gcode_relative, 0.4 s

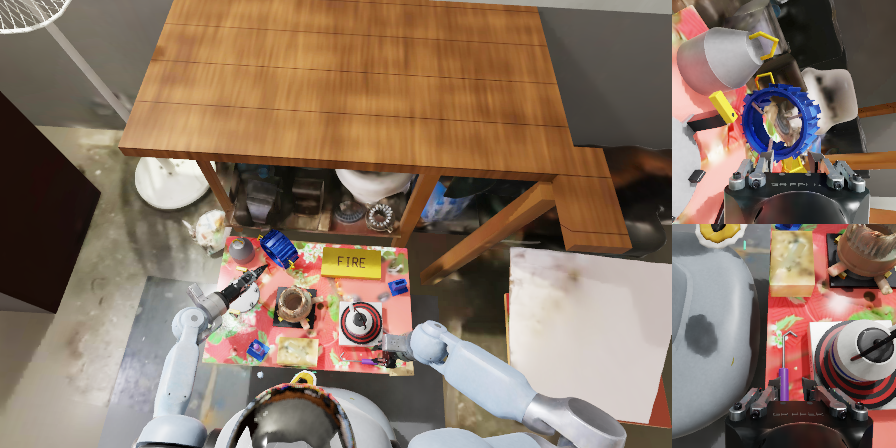R 262 -162 95, 0 38 -92, 100 1 1, 26. L 508 212 121, 74 -54 -39, 17 -42 89, 43. Camera 75 -31 1362, 45 1 -89, 6 -100 2

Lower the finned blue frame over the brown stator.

T1 G91 G1 X-4.2 Y-13.7 Z-44.7 A-1.3 B0.1 C-0.1 S25.6
T2 G91 G1 X36.6 Y13.2 Z3.2 A-26.9 B10.1 C15.6 S42.1
